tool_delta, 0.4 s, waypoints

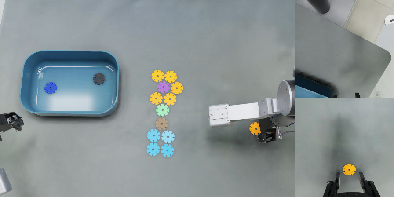R 240 829 160, 0 100 0, 0 0 100, 40. L -325 741 134, 0 100 0, -91 0 -42, 40. Camera 864, -3 96 27, 100 3 0

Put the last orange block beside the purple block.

R500500521500500500501 L500500500500500500501
